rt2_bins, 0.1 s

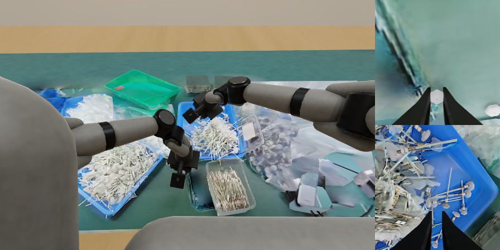R 607 7 115, 30 22 -93, 67 64 37, 11. L 419 73 12, -1 0 -100, 18 98 0, 13. Base. Camera 64 61 621, 70 0 -72, 0 -100 0

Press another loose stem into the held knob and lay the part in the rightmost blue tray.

0 120 121 132 126 129 135 220 127 129 129 127 130 130 233 128 128 128
